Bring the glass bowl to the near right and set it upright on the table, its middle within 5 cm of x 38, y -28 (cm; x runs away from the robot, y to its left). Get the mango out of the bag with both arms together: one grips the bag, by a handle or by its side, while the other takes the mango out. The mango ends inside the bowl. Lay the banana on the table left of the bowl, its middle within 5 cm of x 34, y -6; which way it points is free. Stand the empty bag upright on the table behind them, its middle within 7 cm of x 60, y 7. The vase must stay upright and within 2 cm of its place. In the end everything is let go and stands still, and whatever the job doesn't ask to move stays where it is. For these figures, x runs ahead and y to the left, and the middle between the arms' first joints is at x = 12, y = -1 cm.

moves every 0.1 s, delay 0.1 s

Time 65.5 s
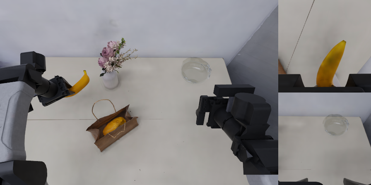C562 R564633297499564577600503499074 L434646327499597526452477584024

L499497497
L499497498
L500497498
L501497498
L500497499
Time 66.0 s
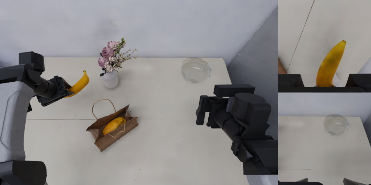C562 R564633297499564577600503499074 L434646327500597526452477585024

L500498499
L500497499
L500498499
L500498499
L500498499
L500498499
L501491495502501500490
L502485492503503500490
L506470481506508501490
L509461473507512502490
L517454461508521504490
L523454454508529505490
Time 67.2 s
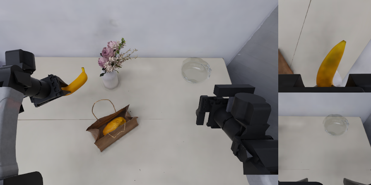C562 R564633297499564577600503499074 L435633321501594534460469586024

L532461450508538506490
L540468449508545507490
L552480451508550508490
L562490452508554508490
L571503453507557508490
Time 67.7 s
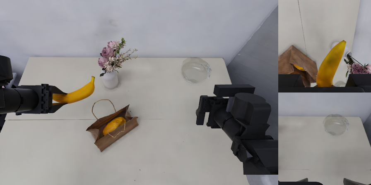C562 R564633297499564577600503499074 L452613298514588546513452587024

L573512453505557508490
L573516454504556508490
R500501501 L572515456505556508490
R499504507500499499500 L570514456506554508490
R498507513500499498500 L568514455506554509490
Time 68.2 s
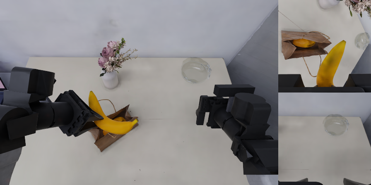C562 R564632298499563577600503499074 L479614279536586537567449554024

R497515524498498496494 L563524459503549510490
R495523532496497494494 L558533466501545512490
R496526539496496492494 L550553478494538515490
R497525541497497490500 L545570488491532519490
R498523542498497489493 L539582494489527523490
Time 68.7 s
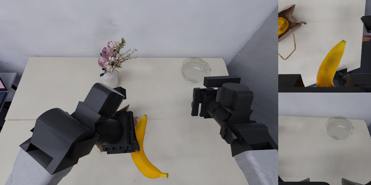C562 R562639311498564577600499503061 L505623260542590511591458496024

R498524542498497489500 L535589494487525525490
R499525542497497489493 L526592497488526525490
R499526542497496489500 L520590501491527522490
R499525542497496489494 L509583507495530517490
R498525542497496489500 L501577512498533513490
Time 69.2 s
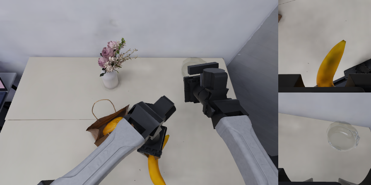C562 R560648328501566575599489508053 L516654258518598487592479468024

R499524543498497490495 L494573512499532510490
R500524544498497490500 L491571510499529508490
R501524544498497491495 L489565503498522508490
R502523544498497491500 L489561497496515509490
R502522538497497492500 L490553494496509509490
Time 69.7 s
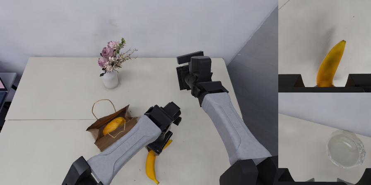C562 R559655347503566575597481513045 L516675265511598486579483442024

R502521531497498492500 L491547492496505508490
R502519519496499494500 L491540491496504508490
R502517511496499495500 L491535490496503508490
R502515505497499496500 L491530490496502508534
R502513502497500496500 L491530490496502508534
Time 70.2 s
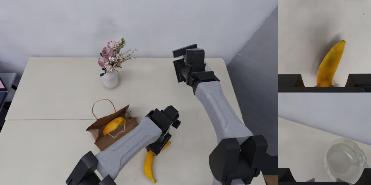C562 R559657356505566575596477514045 L516681265511598486578483439024

R502514500497500497500 L491528490495502508531
R501514501497500497500 L491526490495502508509
R501514500497500497500 L491526490496502508500
R501514500497500497500 L492525490496502508500
R501514500497500497500 L492524490496502508500
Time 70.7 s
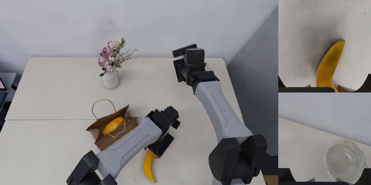C562 R560657356505565575596476515045 L515682265510598486577483439056

R501514500497500497500 L492524490496502507500
R501514500497500498500 L492524490496502507500
R500513500497500498500 L491524490496502508500
R500510500 L491524490496501508500
R500506500 L492524491496501508500
R500505500 L492524490496501508500
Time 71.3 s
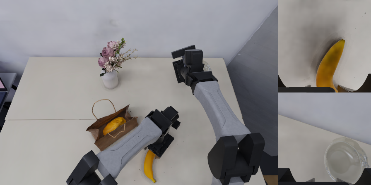C562 R560659356506567574596475515045 L515682265510598486577483439056

R500505500 L492524491496501508500
R500504500 L492524491496501508500
R500504500 L492524491496501508500
R500504500 L492524491496501508500
R500504500 L492524490496501508500
R500503500 L492520491496501506500
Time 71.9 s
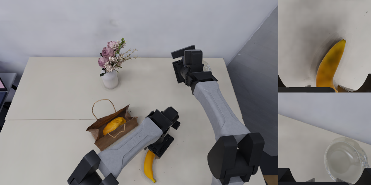C562 R560660356506567574595474515045 L515685264507598484577484439056

R500504500 L495512494498501504500
R500503500 L497506498
R500502500 L498505499
L498505499
L498505498
L498505498
L498505498
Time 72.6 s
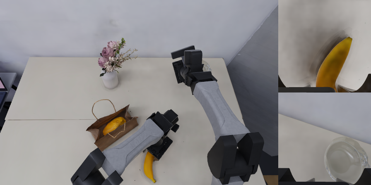C562 R560660356506567574595474515045 L514686263505598482577485439056

L498505498
L498505498
L498505498
L498505499
L499504499
L499502500
